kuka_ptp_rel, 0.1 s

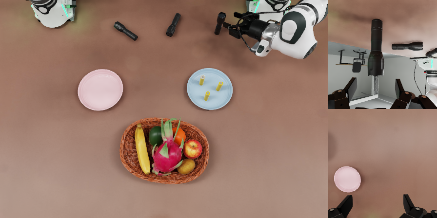R joints 2 -1 -4 -84 1 80 0, 523 -537 515, -3 0 -100, -3 -100 0, 89. L joints -11 4 2 -161 -51 100 -14, 132 303 140, -65 -67 -35, 72 -70 1, 69. Camera 856 33 1050, -33 -2 -94, 0 100 -2

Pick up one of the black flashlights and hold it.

L: PTP_REL {A1 -0.57, A2 0.66, A3 -0.62, A4 -0.32, A5 -1.27, A6 0.83, A7 0.62}
